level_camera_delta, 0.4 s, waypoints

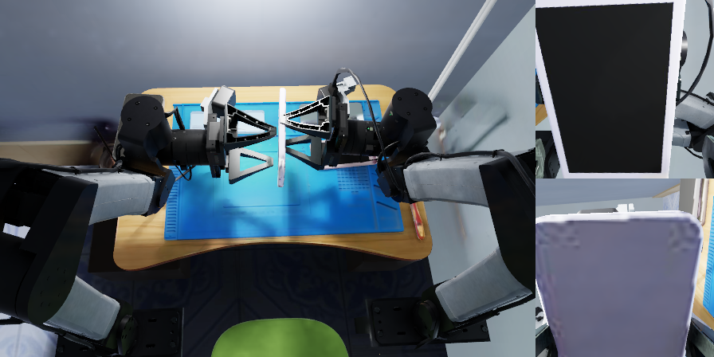R 51 557 306, -100 2 7, 2 100 -5, 78. L 15 548 275, 100 1 2, 1 -100 2, 98. Camera 723, 3 93 37, 100 -3 0

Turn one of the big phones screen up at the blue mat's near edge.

R500493501503500501459 L499500503500498500500
